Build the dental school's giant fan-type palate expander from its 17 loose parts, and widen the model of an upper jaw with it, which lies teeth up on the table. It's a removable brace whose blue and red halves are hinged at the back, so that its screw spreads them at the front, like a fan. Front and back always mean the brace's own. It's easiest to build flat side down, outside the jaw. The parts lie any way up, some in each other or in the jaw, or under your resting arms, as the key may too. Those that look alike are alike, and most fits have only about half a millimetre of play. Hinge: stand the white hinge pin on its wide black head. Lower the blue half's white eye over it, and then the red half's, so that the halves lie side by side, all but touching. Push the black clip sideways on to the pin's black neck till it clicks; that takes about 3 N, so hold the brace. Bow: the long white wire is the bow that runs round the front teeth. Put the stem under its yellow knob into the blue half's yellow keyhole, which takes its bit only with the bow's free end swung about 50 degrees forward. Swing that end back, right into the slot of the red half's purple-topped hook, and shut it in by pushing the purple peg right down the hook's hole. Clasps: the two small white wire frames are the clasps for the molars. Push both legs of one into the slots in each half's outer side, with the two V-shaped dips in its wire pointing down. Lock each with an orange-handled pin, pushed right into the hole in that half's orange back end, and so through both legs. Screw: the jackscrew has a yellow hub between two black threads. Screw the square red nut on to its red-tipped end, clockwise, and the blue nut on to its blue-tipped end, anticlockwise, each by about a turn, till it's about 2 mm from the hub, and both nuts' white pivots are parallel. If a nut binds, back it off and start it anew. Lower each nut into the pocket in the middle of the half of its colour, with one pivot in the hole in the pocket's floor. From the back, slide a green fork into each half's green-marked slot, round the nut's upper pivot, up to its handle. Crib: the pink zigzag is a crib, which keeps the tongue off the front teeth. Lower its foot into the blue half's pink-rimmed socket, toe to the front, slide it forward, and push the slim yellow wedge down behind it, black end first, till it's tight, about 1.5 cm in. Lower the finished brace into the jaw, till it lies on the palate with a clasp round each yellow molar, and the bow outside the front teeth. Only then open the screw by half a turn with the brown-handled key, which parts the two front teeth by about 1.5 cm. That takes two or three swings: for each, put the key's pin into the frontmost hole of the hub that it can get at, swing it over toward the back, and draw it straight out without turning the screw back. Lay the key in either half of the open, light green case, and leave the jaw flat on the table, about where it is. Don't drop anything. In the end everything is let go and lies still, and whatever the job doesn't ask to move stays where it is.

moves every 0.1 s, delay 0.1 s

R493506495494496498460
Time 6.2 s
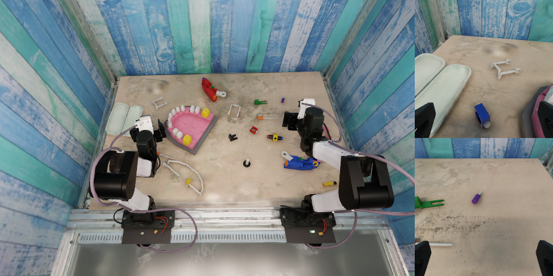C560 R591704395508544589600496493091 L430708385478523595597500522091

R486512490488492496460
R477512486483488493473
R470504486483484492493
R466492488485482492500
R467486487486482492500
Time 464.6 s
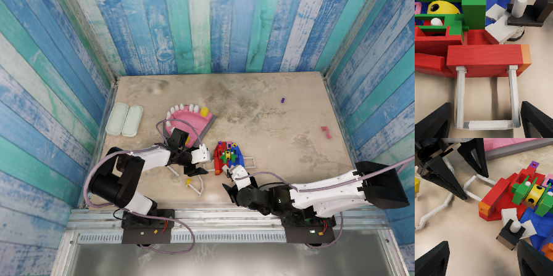C560 R516714322447555564577500564059 L494729342570571504507499400061

L492497496498500501500
L486493493497501501500
L483488491497502501500
L481483491
L482479488498503501500
L482478485497504502500
L474476490500505507494
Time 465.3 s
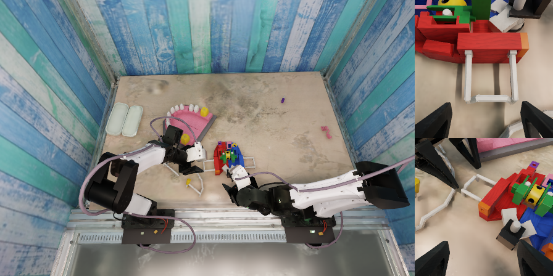C560 R516714322447555564577500564059 L488725343567574505508499400061

L466475497503506513494
L459480504506507518488
L455488507507508522489
L463498498503507519493
L461501497502508520500
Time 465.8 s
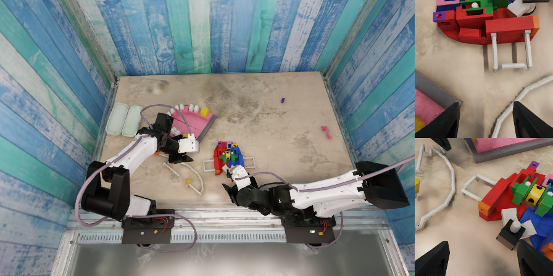C560 R516714322447555564577500564059 L475715350554584512503513401046

L458502499501508522500
L452501505502509525500
L449502506501511526500
L447506502498512527500
L445507500496513528500
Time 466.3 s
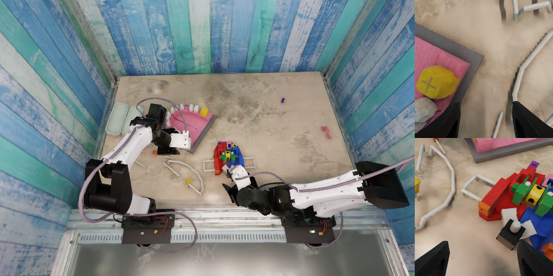C560 R516714322447555564577500564059 L462714357533593515492519402046

L446508498494514527500
L450507496493514525500
L459506492492512520500
L465506489492510517500
L470505488491508515500
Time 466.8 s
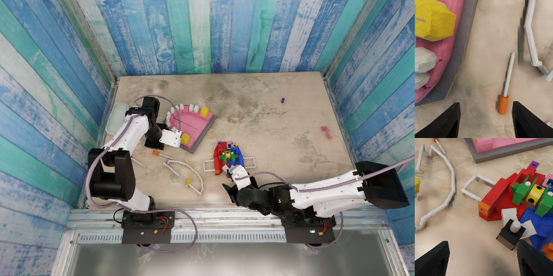C560 R516714322447555564577500564059 L447716362510599512477514404046

L472504488491507513500
L475504489491506511500
L478503488492505510500
L482503486492504508500
L483502486492504507500
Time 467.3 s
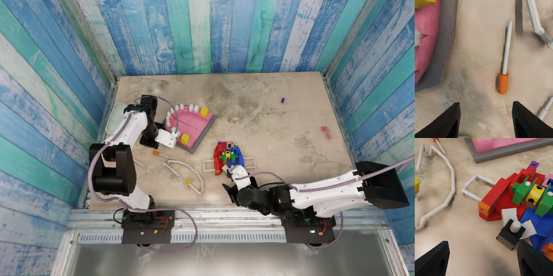C560 R516714322447555564577500564059 L441717363501599510471510405046

L483503487491503507500
L483503488491503507500
L485503487491503506500
L487502485491503505500
L489501484492502504500
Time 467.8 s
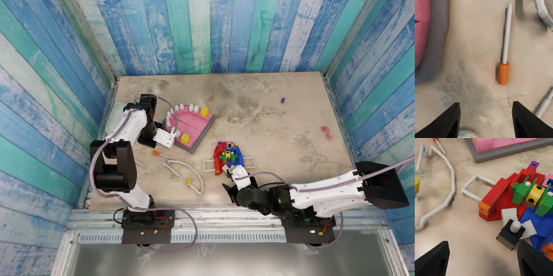C560 R516714322447555564577500564059 L438717364497600509469507405046

L491501484492502503500
L492502483492501503500
L492502483492501503500
L492502483492501503500
L493501485493501502500
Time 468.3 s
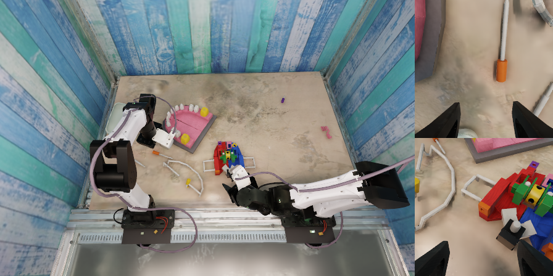C560 R516714322447555564577500564059 L437717363495600507468505405046

L496501488494501502500
L498501492496501501500
L500500496
hold
hold
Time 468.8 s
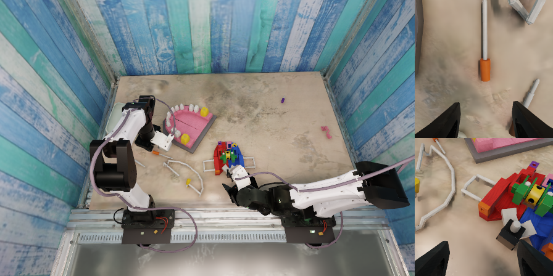C560 R516714322447555564577500564059 L435718360494600501467499406046

hold
hold
L502508505502500499494
L502517508504500498494
L502526507503500498488
L502532505503500498490
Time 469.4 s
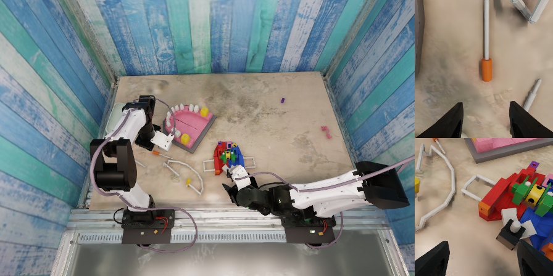C560 R516714322447555564577500564059 L435720361494600502467500406037

L501527503502500498494
L501523504503500498500
L500520504503500499500
L501518502
L500518501
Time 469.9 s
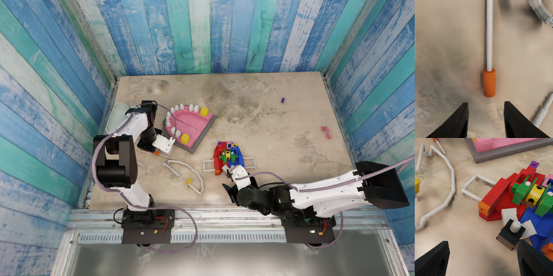C560 R516714322447555564577500564059 L435727361494600502467500406031

L500517501
L500517500
L500515499
L500514499500500498500
L500515498
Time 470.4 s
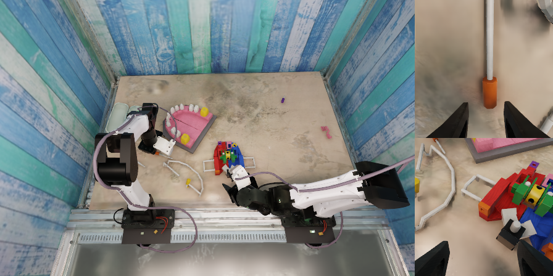C560 R516714322447555564577500564059 L435730361494600502466500406031

L500516496
L501514496500499499500
L502511497
L502509499
L502508499
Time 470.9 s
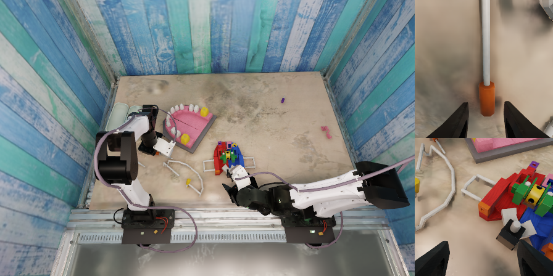C560 R516714322447555564577500564059 L435732361494600501466499406031

L502508498
L502508498
L502507498
L502504500
L502502501
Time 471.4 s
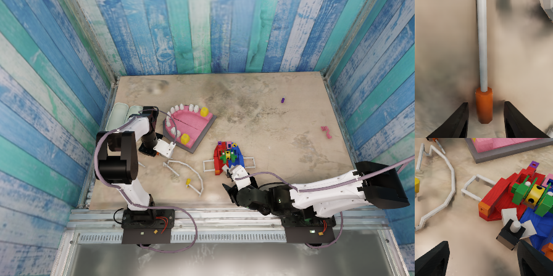C560 R516714322447555564577500564059 L435734360494600501466499406031

hold
hold
hold
hold
hold
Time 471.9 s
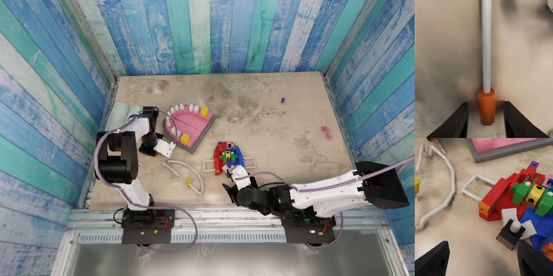C560 R516714322447555564577500564059 L435734361494600502467500406031

hold
L500500499499500499494
L500500499499500499494
L500500499500501500488
L499499499500501500488
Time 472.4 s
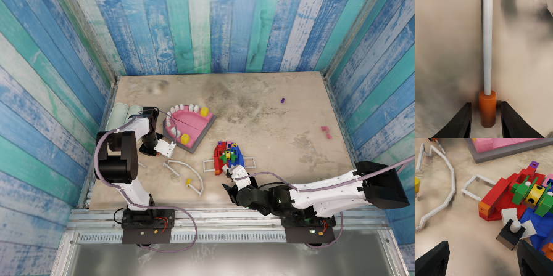C560 R516714322447555564577500564059 L435734360495600502467500406022

L499499499500501500488
L499499500500500500491
L499499500500500500493
L499499500500500500493
L499499500500500500495
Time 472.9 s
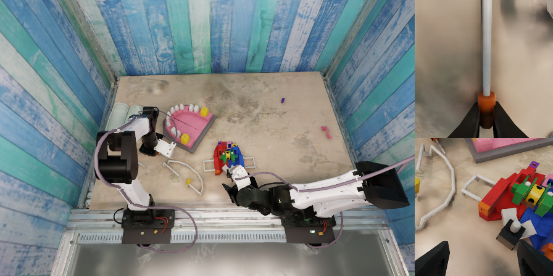C560 R516714322447555564577500564059 L435734360495600502467500406012

L499499500500500500504
hold
hold
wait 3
R514502507499503493500 L500489496498499500500
R528503514497507486500 L500479491496497500500
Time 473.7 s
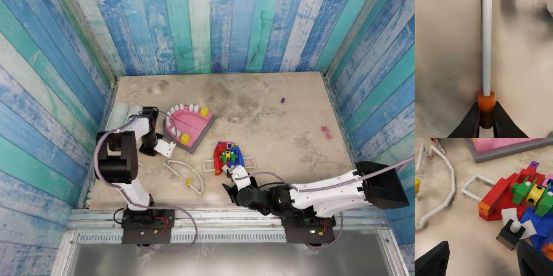C560 R516714322447556564577499564059 L435734360495600501467500405012

R538496520495510484500 L506471491497492500500
R542487523493512485500 L512464496501487500500
R540485520492511487500 L515463499503484500500
R542487517491511487500 L521470498503482500500
R544489516490510487500 L523477497503479500500
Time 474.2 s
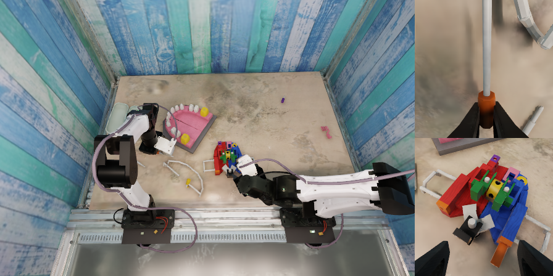C560 R528710332467566568584489552059 L438726358495600499478498402012

R543489514490510488500 L523482496503479499500
R543487513489510490500 L523482496503478499500
R544486511489509490500 L523482497504477499500
R543486509489508491500 L524482497504478499500
R544486507488508492500 L524482496504478499500
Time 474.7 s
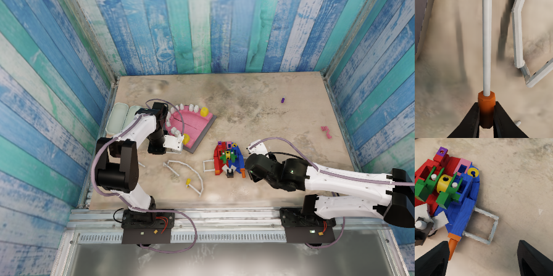C560 R543704340486575565591485537059 L447723355495600498500498400012

R545487505487508493500 L525481496505477499500
R543488504487507494500 L524482496505478498500
R544488501487507495500 L524482496505477498500
R544488499486507496500 L524482496504477498500
R542489497486506498500 L524483496504478498500
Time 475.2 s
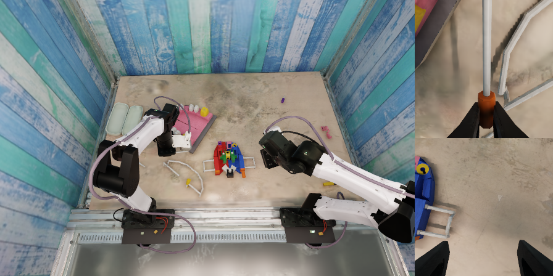C560 R559699346501583556596483523059 L455721352495600499522500403012

R542489495486506499500 L525483496504478498500
R542490493486506501500 L525483494505477498500
R537490491487505501500 L524483495505478498500
R537490489487506503500 L525483494505477498500
R537491488486506505500 L526484494505476497500
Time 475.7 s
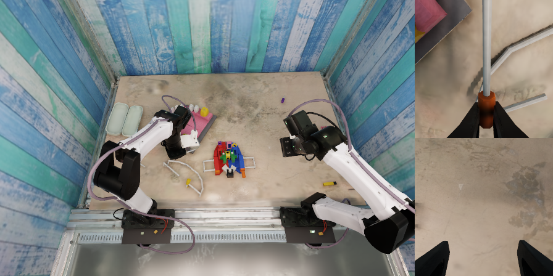C560 R577694349509590544599486508059 L464719348495600499543501410012

R532494488487506505500 L524485495505478497500
R531496487487506506500 L525485493505477497500
R530497485487507508500 L526485493505476497500
R527497486488506508500 L524485494505478497500
R527495486489507509500 L525486493505477496500
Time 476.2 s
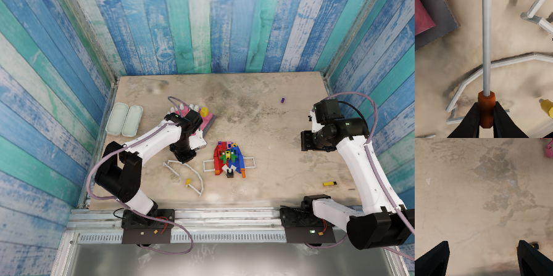C560 R595691347512594531599491489059 L472718344496600499562502422012

R527495485490508510500 L527487492504476496500
R523496486492508510500 L524487494504479497500
R518497487493507509500 L527488492505477496500
R513497488495506509500 L529490491505474496500
R506498491496503507500 L533492486504472496500
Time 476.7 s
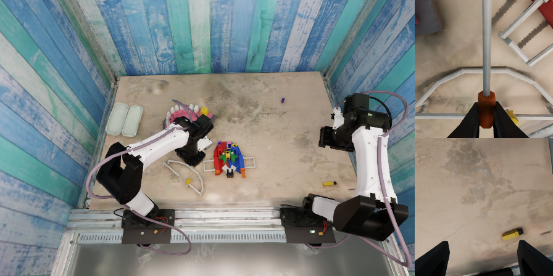C560 R607689345510597523597496474059 L480717339497600500579502438012

R500498493497500506500 L534493485504470496500
R493499494498497505500 L534494485503468496500
R493499495498497505500 L534496485503467496500
R493499495498498504500 L535499485503467497500
R493499495498498504500 L535500484503468497500
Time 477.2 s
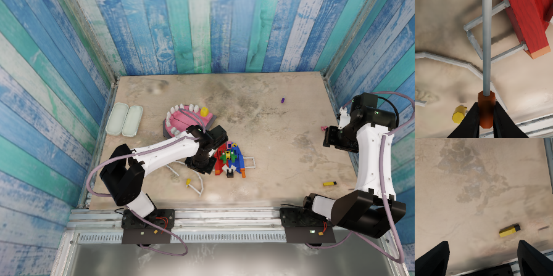C560 R608689344508597521596498473059 L491716330498600500594502466012

R495500496499499504500 L536501485503468496500
R497500497499499503500 L535501486504468495500
R499500499 L529499493504475495500
R499500500 L528500495504479495500
L528499496504482494500
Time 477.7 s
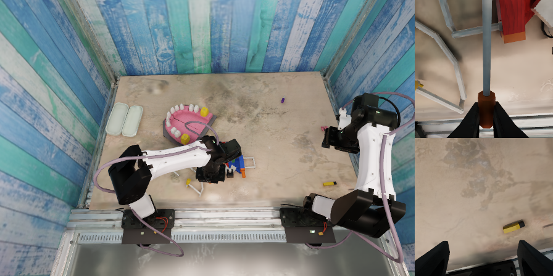C560 R607688343504598520597501474059 L498718322497600498600503494012

L528500496504484494500
L527500496504487494500
L523501499504491495500
L519503501503494496500
L517504502503496496500
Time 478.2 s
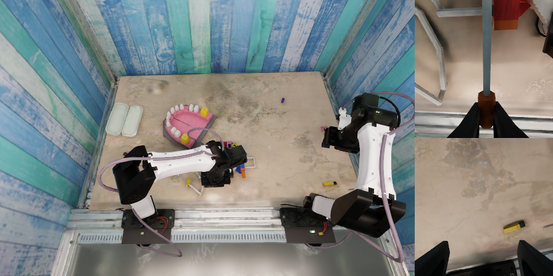C560 R607688343504598520597501474059 L502720319498600499600502506012

L515505502503497497500
L514507501503498497500
L512506500503499497500
L511505501503499497500
L509504501502498498500
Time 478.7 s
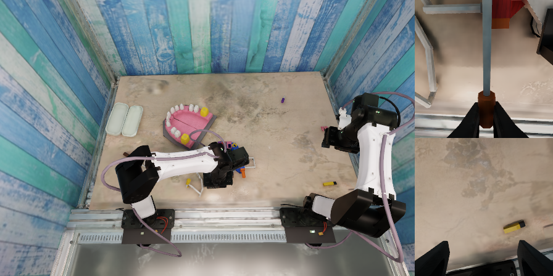C560 R607688343504598520597501474059 L504721319500600499600500507012

L507504501502498499500
L506504501
L506504501
L506503501
L504502502
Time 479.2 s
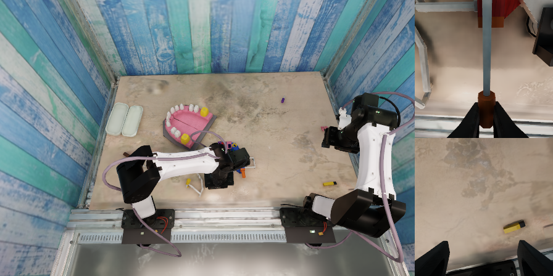C560 R607688343504598520597501474059 L506722318501600500600499509012

L502501502
L500500502
L499500502
L499500502
L499500502
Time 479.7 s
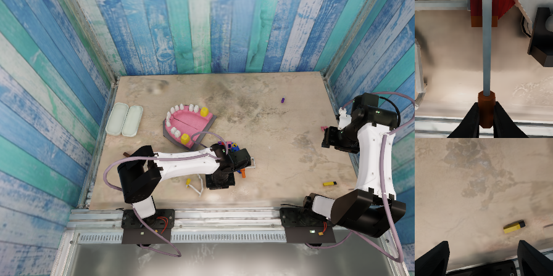C560 R607688343504598520597501474059 L507722319501600500600499509012

hold
hold
hold
hold
hold
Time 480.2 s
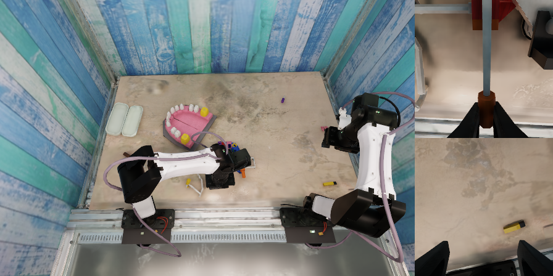C560 R607688343504598520597501474059 L506722319501600501600499509012

L500501495501499500500
L501503490501498499500
L501504485
L501504484
L501501490501497498500
L502501493501498498500
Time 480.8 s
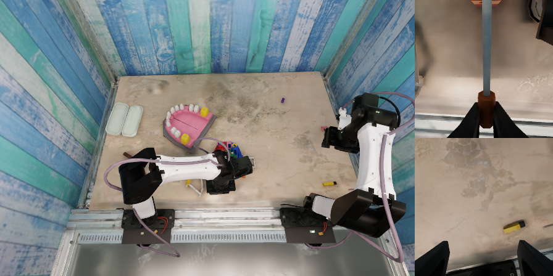C560 R607688343504598520597501474059 L507725314500600501600500509012

L502501495501498497500
L502501495501499497500
L501502497
L500503499501499498500
L499504500
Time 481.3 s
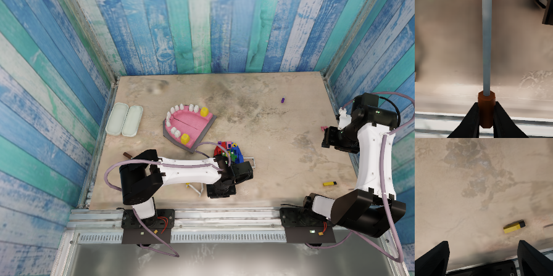C560 R607688343504598520597501474059 L507727312500600502600500510012

L498506500500499499500
L499504499
hold
hold
hold
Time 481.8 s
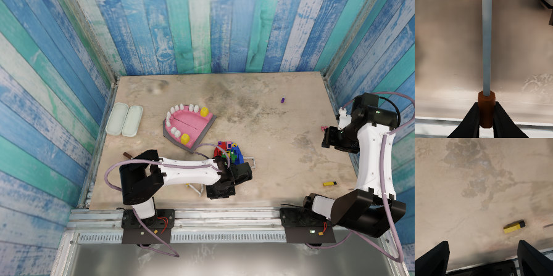C560 R607688343504598520597501474059 L507728312501600502600499510012

hold
hold
hold
hold
hold
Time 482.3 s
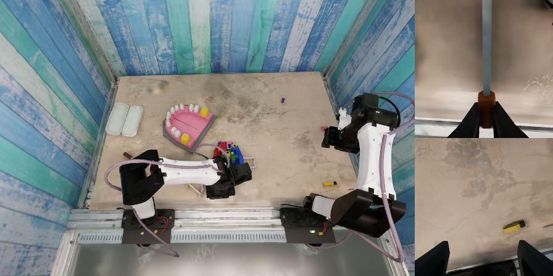C560 R607688343504598520597501474059 L507729312500600502599499510012

hold
R491501503501496503495
R482502507503492507495
R470503510504487512490
R460505511504483516490
R455506511505480517490
R453506511505479518490
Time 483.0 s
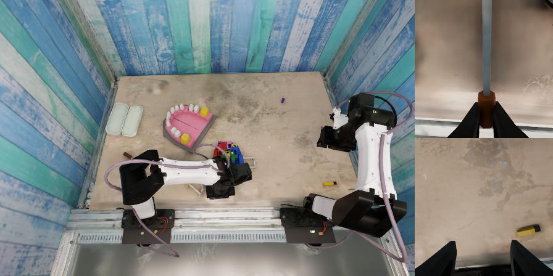C560 R598689345491597522598513485043 L507729312500600502599499510012

R453506512505479518490
R453506513506479519490
R453507512507479519490
R452508511507480520490
R451508510507480520490
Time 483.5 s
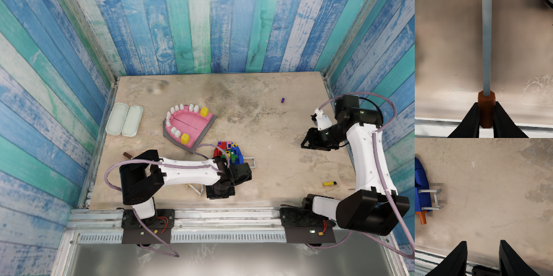C560 R582692346467592519594533507024 L507729312501600502599499510012

R451507510507480520490
R451508509507480521490
R451509507507480521492
R451509505507480522493
R451509504507480522495
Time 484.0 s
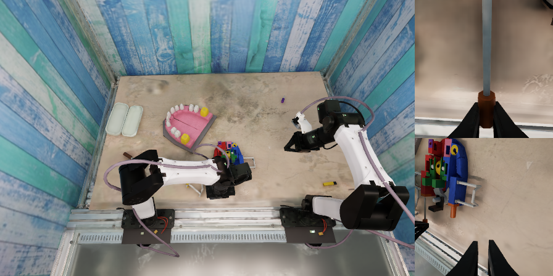C560 R565697345444582511582551527005 L507728312501600502599499510012

R451510503507480523495
R452510501507481523500
R452510499507481524500
R455508498507482524500
R465504500506486520500
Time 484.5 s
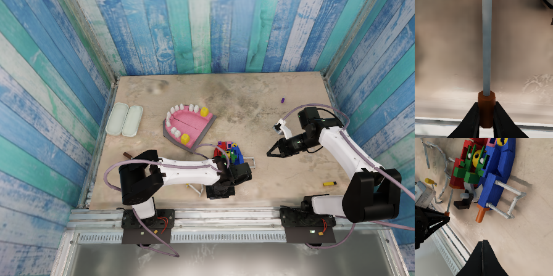C560 R549704342427568497561567542000 L507728312501600502599499510012

R471503499506489517505
R474502498505490515500
R476504496503490514500
R479504496502491513500
R483502497502493512500
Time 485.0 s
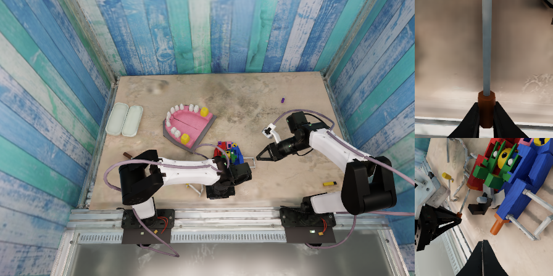C560 R542708341420559490548574547000 L507728312501600502599499510012

R486500496502494510500
R487500496502494509500
R488502495501494508500
R488504493500494508500
R489504493500494508500
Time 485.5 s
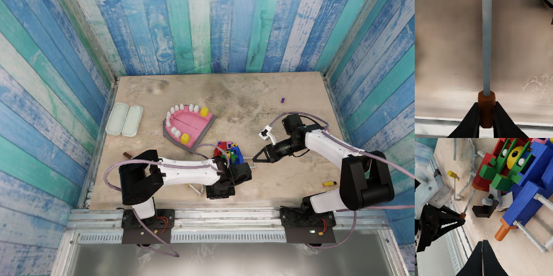C560 R539710340418555486543576548000 L507728312501600502599499510012

R491501495500495507500
R492499497501496507500
R493498497501496506500
R493497497502496506500
R494498497501497506500
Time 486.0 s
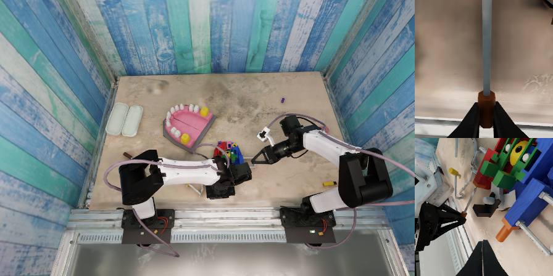C560 R538711339417554485542577548000 L507728312501600502599499510012

R494498497501497506500
R495498498501497505500
R497499498501498504500
R498499500
hold
